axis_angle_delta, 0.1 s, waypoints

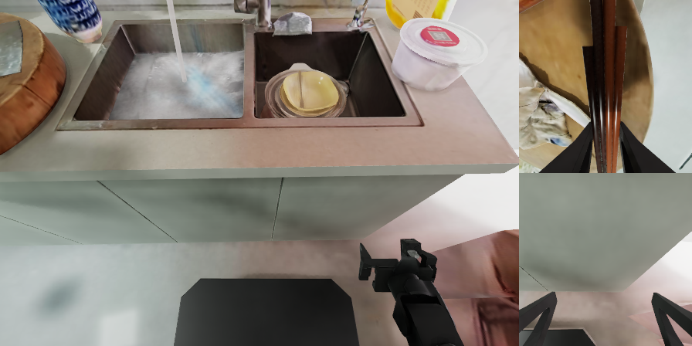R 334 -269 -178, 83 -9 -54, -1 -99 14, 99. L 426 664 123, 28 6 -96, -94 -20 -29, 26. Base. Camera 218 23 377, 50 0 -87, 0 -100 0

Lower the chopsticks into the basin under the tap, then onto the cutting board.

right position: 0.0 0.1 0.0; rotation: -0.62 -0.67 -0.41 0.3
left position: 0.0 0.0 0.1; rotation: 0.19 -0.56 0.81 0.5; gripper: 0.0
base: 0.0 0.0 0.0
